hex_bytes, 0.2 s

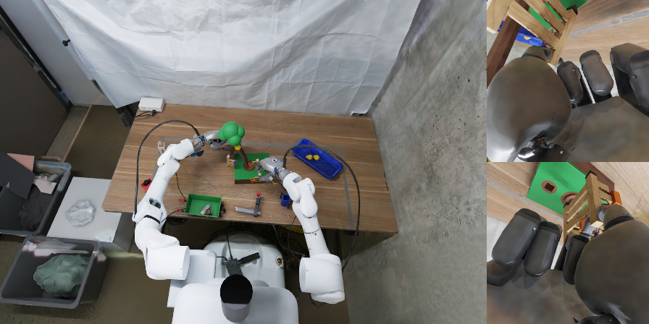R 92 1103 593, -30 95 6, 9 9 -99, 10, tips -25 -156 231, -23 -173 231, -7 -141 131, 15 -145 126, 32 -145 125. L -35 1133 778, 72 68 -12, 18 -2 98, 10, tips -44 152 234, -44 168 234, -17 134 146, 1 139 144, 16 149 121. Camera 1299, 2 86 51, 100 -2 0

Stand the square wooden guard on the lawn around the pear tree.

8E27387D982D77F995FFF800800800800800800800800800800800800800800800800800800800800800FFF800800800800800800800800800800800800800800800
